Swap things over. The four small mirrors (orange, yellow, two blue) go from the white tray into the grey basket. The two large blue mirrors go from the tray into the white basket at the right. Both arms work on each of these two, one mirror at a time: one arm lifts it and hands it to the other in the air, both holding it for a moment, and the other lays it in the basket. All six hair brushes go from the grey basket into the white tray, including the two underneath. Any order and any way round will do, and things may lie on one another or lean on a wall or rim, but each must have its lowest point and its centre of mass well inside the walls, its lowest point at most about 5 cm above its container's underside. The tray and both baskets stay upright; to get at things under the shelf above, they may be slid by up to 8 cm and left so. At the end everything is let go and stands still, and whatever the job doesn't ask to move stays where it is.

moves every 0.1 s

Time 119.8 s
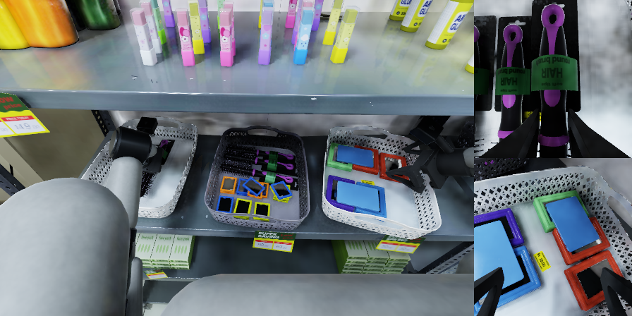C546 R599607351463567564569474568086e610583231 L439629370502583556599505489025e450602266

L498517500
L498512499500500501520
L497506499500499501520
L497501500500499501517
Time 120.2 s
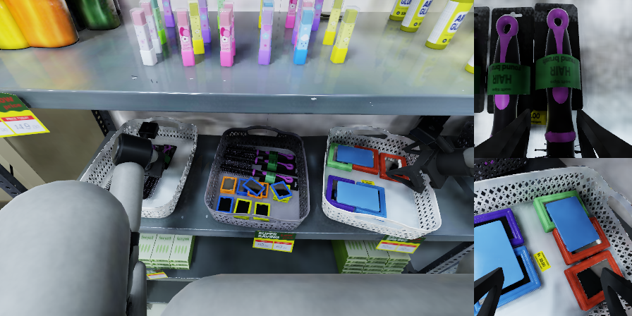C546 R599607351463567564569474568086e610583231 L439632370502583556599505489042e451603266

L498501500
L498501500
L498502500
L498501500
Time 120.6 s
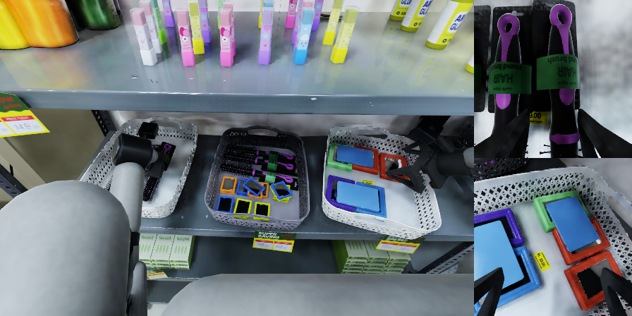C546 R599607351463567564569474568086e610583231 L438632370501583556599505490043e451603266

hold
hold
hold
hold
L500487500
